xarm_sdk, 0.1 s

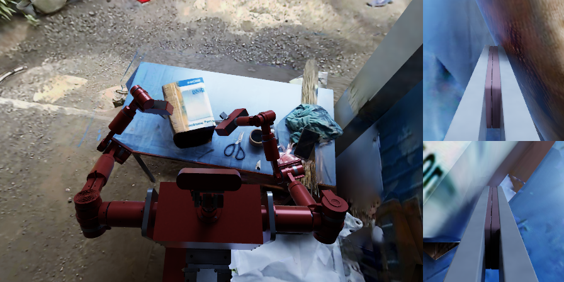R 526 -13 78, 39 58 -71, 77 -63 -9, 0. L 550 251 85, 22 -21 -95, -19 -97 17, 0. Camera -154 -14 1174, 46 2 -89, 3 -100 0
right.set_servo_cartesian([526.3, -12.8, 78.1, -172.7, -44.2, 45.6])
right.set_gripper_position(0)
left.set_servo_cartesian([550.1, 250.8, 85.5, 170.2, -14.6, -8.5])
left.set_gripper_position(0)

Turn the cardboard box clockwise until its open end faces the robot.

right.set_servo_cartesian([515.4, -6.0, 78.0, -172.4, -44.5, 45.6])
left.set_servo_cartesian([558.9, 250.8, 86.4, 169.4, -14.9, -8.9])
